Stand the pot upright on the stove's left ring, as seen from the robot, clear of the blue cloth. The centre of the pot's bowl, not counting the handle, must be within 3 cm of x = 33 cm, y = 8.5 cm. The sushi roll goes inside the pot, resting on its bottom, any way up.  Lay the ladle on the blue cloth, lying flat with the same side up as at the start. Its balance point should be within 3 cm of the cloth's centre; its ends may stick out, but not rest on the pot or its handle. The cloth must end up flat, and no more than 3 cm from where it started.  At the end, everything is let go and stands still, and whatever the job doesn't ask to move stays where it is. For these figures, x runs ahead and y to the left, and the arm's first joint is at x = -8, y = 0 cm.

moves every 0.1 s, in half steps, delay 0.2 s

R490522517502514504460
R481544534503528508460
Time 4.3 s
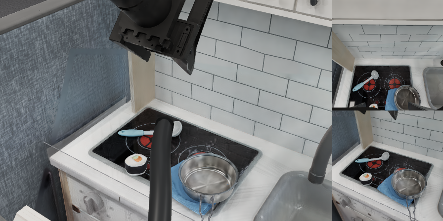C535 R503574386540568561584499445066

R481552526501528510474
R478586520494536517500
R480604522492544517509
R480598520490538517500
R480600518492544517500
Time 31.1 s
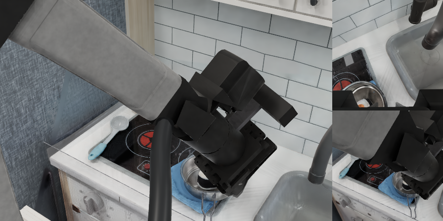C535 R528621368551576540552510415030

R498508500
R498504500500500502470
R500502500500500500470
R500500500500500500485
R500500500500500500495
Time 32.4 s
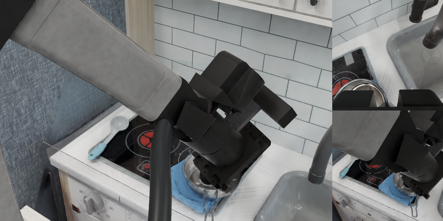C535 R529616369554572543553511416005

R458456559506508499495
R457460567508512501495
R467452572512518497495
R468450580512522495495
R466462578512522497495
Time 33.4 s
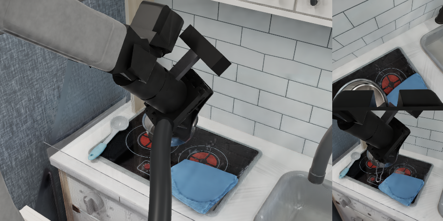C535 R508613391556572540545514412005

R467498570510518501495
R475510551504514502495
R493510531500512500495
R504508520498510500495
R504504520498506498495
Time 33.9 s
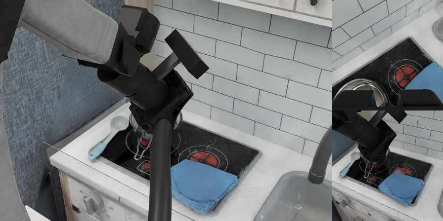C535 R502619397556575535539513409005

R502492524
R502488524502502496495
R504486522
R504488522502502498495
R504490520
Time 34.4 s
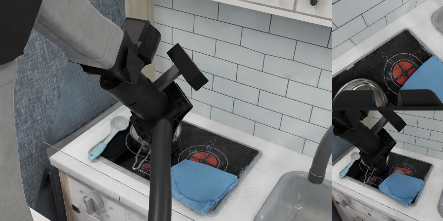C535 R502625396555578530537509408005

R504492520502502498495
R502494516
R502496516500500498495
R501494514
R501494514
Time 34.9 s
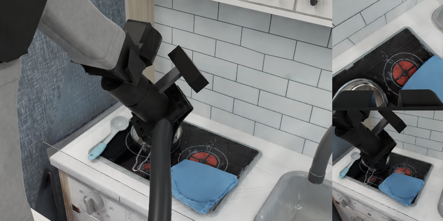C535 R502625397555578529536509407005

R501494512
R501494512
R499494512
R499494510
R499494508
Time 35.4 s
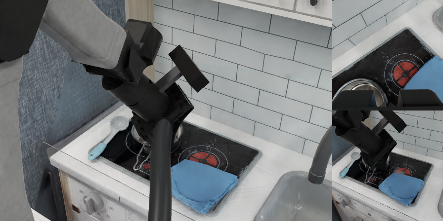C535 R503625398555578529536509407005

R499494506
R498494504
R500494504
R502494504
R502494502
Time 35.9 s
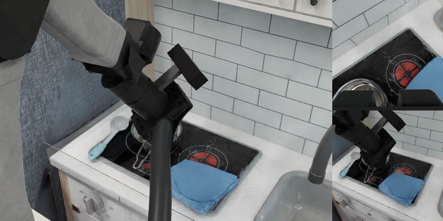C535 R502625398556578529537508407005

R502494504
R502496504
R502496504
R502496502
R502496502
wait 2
R500498502500500500521
R500498500500500500521
R500498500500500500518
R500502496
R500502496
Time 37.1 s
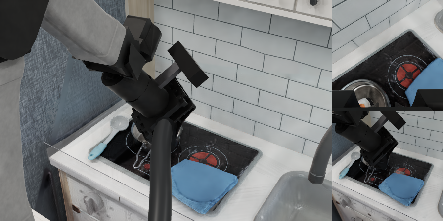C535 R502624399556578530537509407027

R500502496
R500480502506500497500
R503458506512500495500
R505430510519500492500
R505406514527500489500
R481422510517486490511
R454448505503470494511
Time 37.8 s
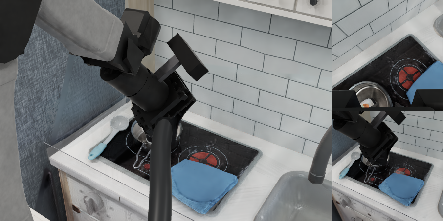C535 R503615401559572537537516409028

R432474501494458497506
R421488496488450497500
R421496494488448497500
R421506490486446497500
R420518486484446500500
